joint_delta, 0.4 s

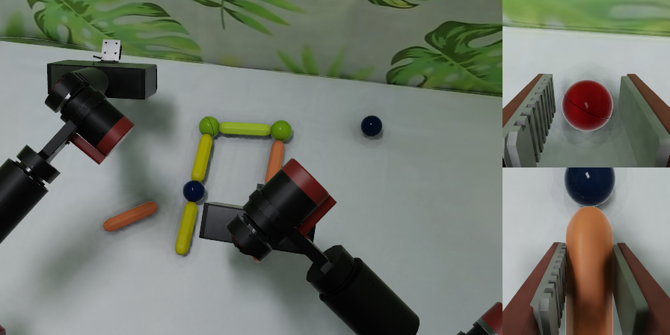R joints 139 -109 -135 -72 3 104 53, 400 -30 58, 42 -4 -91, -10 -99 0, 21. L joints -119 -100 125 -71 16 68 -39, 649 217 61, 64 0 -77, 0 -100 0, 32. Camera 55 -34 932, 44 3 -90, 6 -100 0

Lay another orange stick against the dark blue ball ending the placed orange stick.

R486505490517497471506479 L507500501523507471490521
